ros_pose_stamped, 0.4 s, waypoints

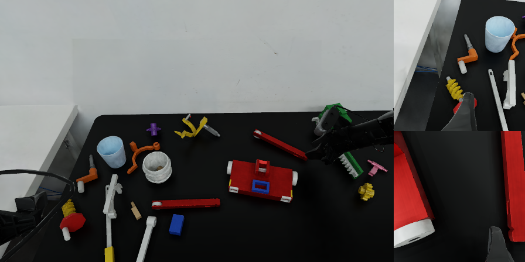R 461 -291 64, 36 44 -82, 79 -61 2, 38. L 200 323 289, 78 11 -62, 14 -99 0, 70. Camera 20 25 635, 68 3 -73, -1 -100 -4
right_pose: {position: {x: 0.4606, y: -0.2909, z: 0.0636}, orientation: {x: -0.855, y: -0.425, z: -0.270, w: 0.126}}
right_gripper: {position: 0.0382}
left_pose: {position: {x: 0.1996, y: 0.3230, z: 0.2887}, orientation: {x: -0.897, y: -0.063, z: -0.437, w: 0.029}}
left_gripper: {position: 0.0703}

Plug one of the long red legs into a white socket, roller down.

right_pose: {position: {x: 0.4851, y: -0.2763, z: 0.0332}, orientation: {x: -0.851, y: -0.434, z: -0.268, w: 0.124}}
right_gripper: {position: 0.0375}
left_gripper: {position: 0.0696}
